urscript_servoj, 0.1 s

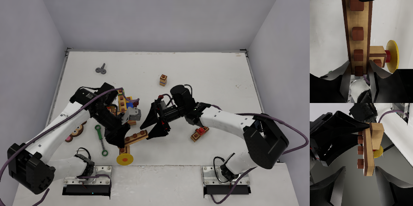R joints 43 86 46 5 -60 90, 126 46 225, -30 91 -29, -36 -39 -85, 53. L joints -29 69 61 -77 44 45, 96 141 188, -30 -62 -73, -87 -13 47, 31. Camera -167 21 965, 49 -1 -87, 0 -100 1
servoj([0.7427, 1.5003, 0.8071, 0.0895, -1.0385, 1.5761]) # right
rq_move(109) # right
servoj([-0.5103, 1.1992, 1.0563, -1.3421, 0.7672, 0.7935]) # left
rq_move(169) # left

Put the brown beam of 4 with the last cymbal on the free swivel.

servoj([0.7665, 1.5202, 0.7833, 0.1549, -0.9840, 1.6160]) # right
rq_move(110) # right
rq_move(255) # left
